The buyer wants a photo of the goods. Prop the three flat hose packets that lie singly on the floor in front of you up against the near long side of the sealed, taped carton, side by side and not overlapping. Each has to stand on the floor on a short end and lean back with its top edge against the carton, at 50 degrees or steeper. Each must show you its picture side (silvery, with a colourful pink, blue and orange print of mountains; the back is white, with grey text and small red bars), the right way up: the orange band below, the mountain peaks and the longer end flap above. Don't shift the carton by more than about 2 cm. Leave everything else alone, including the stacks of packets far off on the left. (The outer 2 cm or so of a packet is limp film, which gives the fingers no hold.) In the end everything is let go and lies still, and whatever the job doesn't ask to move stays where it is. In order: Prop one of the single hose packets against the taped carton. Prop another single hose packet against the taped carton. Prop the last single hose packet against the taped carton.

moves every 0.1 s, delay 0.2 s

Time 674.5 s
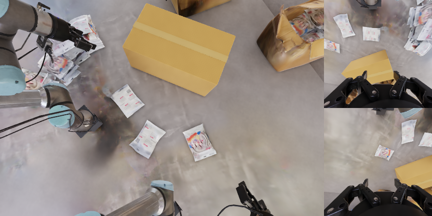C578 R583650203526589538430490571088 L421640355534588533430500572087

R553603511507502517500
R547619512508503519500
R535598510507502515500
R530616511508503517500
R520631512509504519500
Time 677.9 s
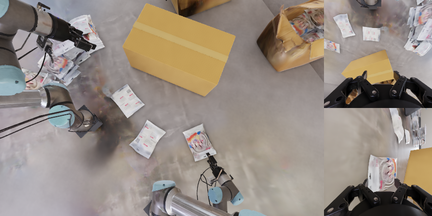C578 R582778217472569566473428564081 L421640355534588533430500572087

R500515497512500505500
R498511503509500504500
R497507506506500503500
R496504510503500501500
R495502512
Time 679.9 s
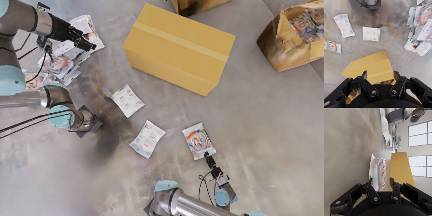C578 R579777222463537585485407534060 L421640355534588533430500572087

R498483507512501505500
R496489510508500504500
R495493513505500502500
R494496515
R494498515
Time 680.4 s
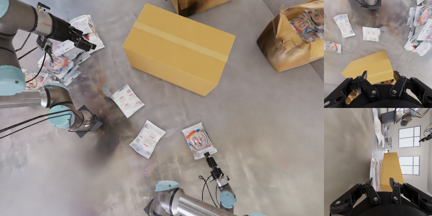C578 R578771224462523590491403521060 L421640355534588533430500572087

R494499514
R494499513
R494500512
R494500511
R495500510
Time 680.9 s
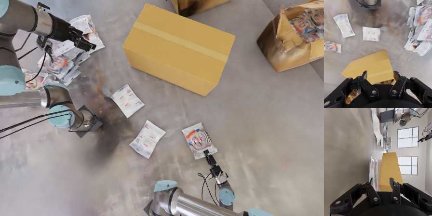C578 R577771228462521590492402519060 L421640355534588533430500572087

R495500509
R496499508
R496499507
R497499506
R497498506
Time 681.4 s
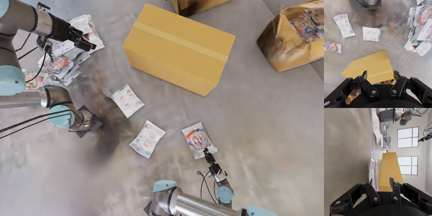C578 R576771231462521590492402519060 L421640355534588533430500572087

R496497507
R496494508499500500500
R496491508498500499500
R497492506
R498494504
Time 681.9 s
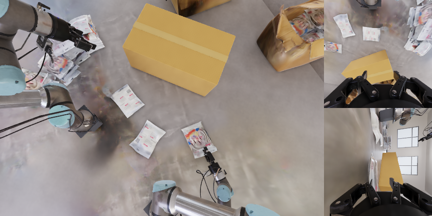C578 R574770233462521590492402519060 L421640355534588533430500572087

R499496502
R500497501
hold
hold
hold
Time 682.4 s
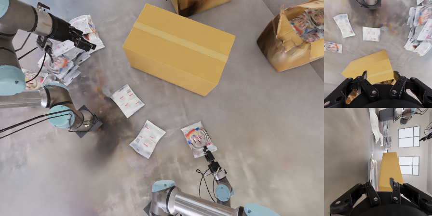C578 R574768234462522590491403521060 L421640355534588533430500572087

hold
hold
hold
R501501499497500499460
R501500498495500498460
R501500497492500497460
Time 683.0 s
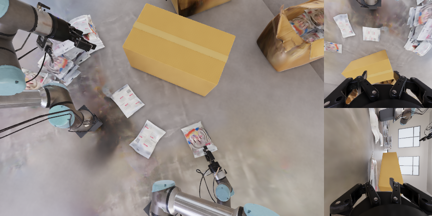C578 R574768235462523590491403521060 L421640355534588533430500572087

R501499496491500497490
R501498496490500496460
R501498496490500496469
R500499497492500497480
R500499498495500498480
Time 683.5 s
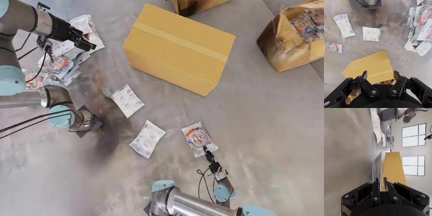C578 R575768234463530588488405528020 L421640355534588533430500572087

R500499499497500499492
R499500500498500499494
R499500500499500499494
R499500500499500500495
hold
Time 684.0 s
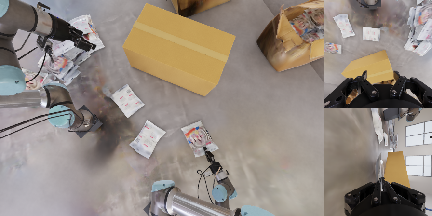C578 R575768233463536586486407533006 L421640355534588533430500572087

R499497502499498498495
R499487506495492493495
R498472511490483484495
R497453517484475474495
R497434523479469465495
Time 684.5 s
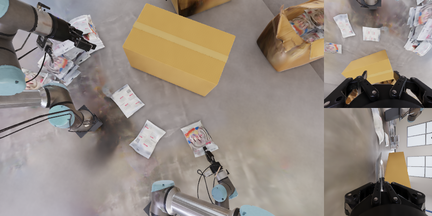C578 R574767233462538584483408535005 L421640355534588533430500572087

R497415527476467457495
R496401529476469453495
R494395529479473452495
R493399526483478456495
R493417520488484465495
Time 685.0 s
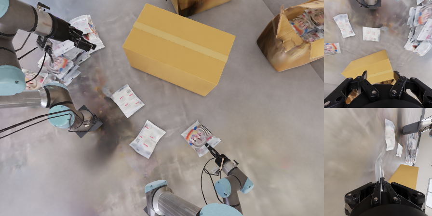C578 R573747240459569560442430541005 L421640355534588533430500572087

R495442514493490476495
R497464508497495486495
R499481504499497493495
R500490502500499497495
R500496501
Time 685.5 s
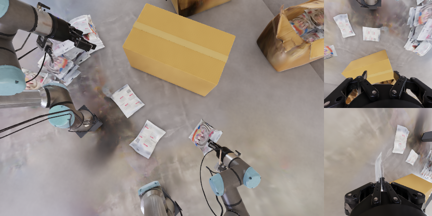C578 R571725246477586545417459537005 L421640355534588533430500572087

R500498501
hold
hold
hold
hold
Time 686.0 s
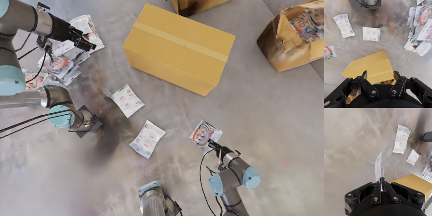C578 R571723246479587545416460536005 L421640355534588533430500572087

hold
R501501503499497499495
R504502511498491497495
R507505525496482493495
R510508543494470489495
R511512562493458485495
R508516582491448482495
R501521601491439479495
R490527616490432478495
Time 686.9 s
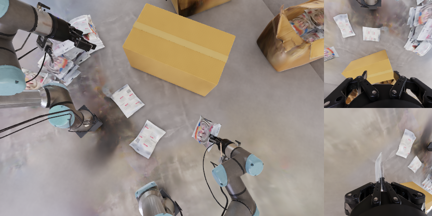C578 R574725257476591535405471513005 L421640355534588533430500572087

R477532627490428477495
R477526600492444483495
R466529602493444484495
R456530600493445484495
R446532602493444484495
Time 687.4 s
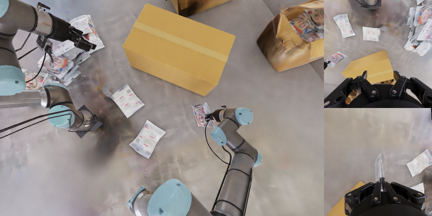C578 R571732288481597513411488456005 L421640355534588533430500572087

R440532597493445485495
R442529583494452487495
R453523562495464491495
R467516540496476494495
R480510523498486496495
